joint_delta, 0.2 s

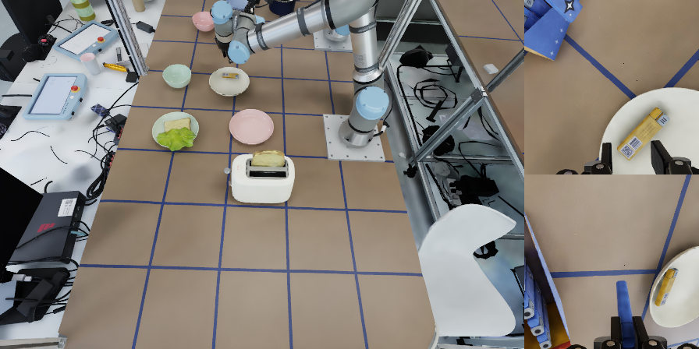R joints 86 -87 124 -144 -64 -188, 516 -162 162, 27 41 -87, -19 91 37, 12. L joints -101 -115 -96 -55 68 125, 586 27 128, 0 -38 -93, -69 67 -28, 36. Camera 456 1138 999, -4 -49 -87, -100 -1 5

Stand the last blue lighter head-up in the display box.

R500475506524448457488 L488486534468562618501
